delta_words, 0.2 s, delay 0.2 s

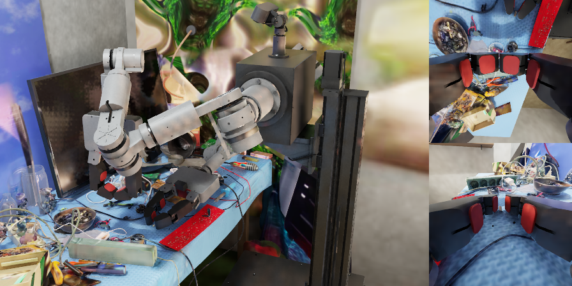R -211 843 1530, -57 26 -78, -80 0 59, 29. L -301 717 1419, 0 100 0, 93 0 -38, 0. Camera 866, 0 34 94, 100 0 0

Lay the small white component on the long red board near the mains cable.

R down 1 tipaway 0 open 29 L right 0
